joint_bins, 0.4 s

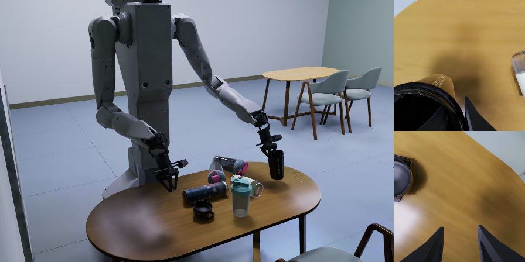R joints -6 -5 12 85 39 -54 41, 599 -132 180, 42 13 -90, 55 -82 14, 36. L joints -13 32 4 -86 27 42 7, 498 481 148, 56 0 -83, 1 -100 0, 16. Torso joints -197. Base. Head 0 65. Camera 1843 -679 932, -83 44 -34, 47 88 0

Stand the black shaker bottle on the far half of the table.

111 127 141 106 153 130 164 103 156 134 109 156 133 125 130 0 128 128 128 128 128 128
